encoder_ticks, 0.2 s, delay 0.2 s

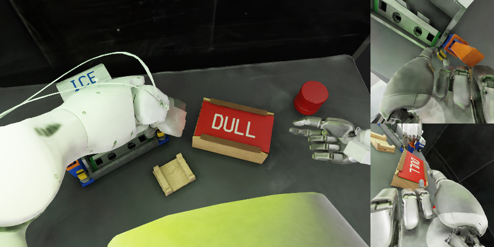R joints 105 -74 -49 95 37 4 -23, 432 -273 133, 42 91 -5, 8 1 100, 25, tips -47 -76 198, -44 -109 197, -25 -78 96, -5 -80 91, 14 -87 81. L joints 103 -8 -54 64 -119 -13 28, 511 56 51, 30 29 -91, 14 -96 -25, 32, tips -48 74 196, -46 114 196, -26 76 99, -5 79 94, 13 84 83. Camera 167 43 784, 44 -7 -90, -16 -99 0
3239,1201,1496,3132,2472,2097,1784,25,-47,-76,198,-44,-109,197,-25,-78,96,-5,-80,91,14,-87,81,3222,1956,1439,2777,689,1896,2370,32,-48,74,196,-46,114,196,-26,76,99,-5,79,94,13,84,83

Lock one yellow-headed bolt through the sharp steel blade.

3239,1201,1496,3132,2472,2097,1784,27,-47,-76,198,-44,-109,197,-25,-78,96,-5,-80,91,14,-87,81,3226,1956,1439,2779,689,1892,2373,0,-44,81,193,-43,106,193,-26,76,99,-5,79,94,13,84,83
